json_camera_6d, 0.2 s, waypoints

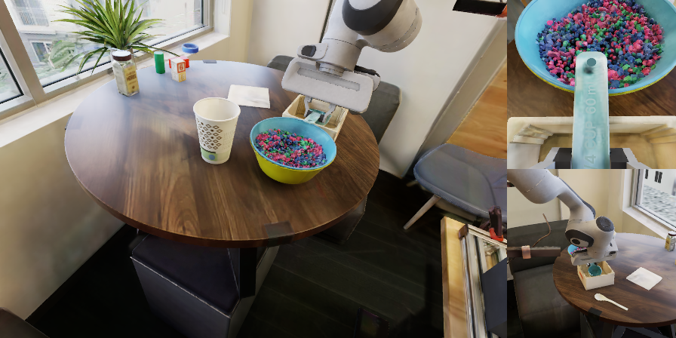R 146 -125 631, -30 92 25, -89 -37 28, 21. Camera 373, 12 -74 -66
{"arm": {"position": [0.146, -0.125, 0.631], "rotation": [-0.352, 0.140, -0.926, -0.887, -0.367, 0.282], "gripper": 0.021}}

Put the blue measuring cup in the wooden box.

{"arm": {"position": [0.145, -0.123, 0.638], "rotation": [-0.337, 0.131, -0.933, -0.889, -0.371, 0.269], "gripper": 0.011}}
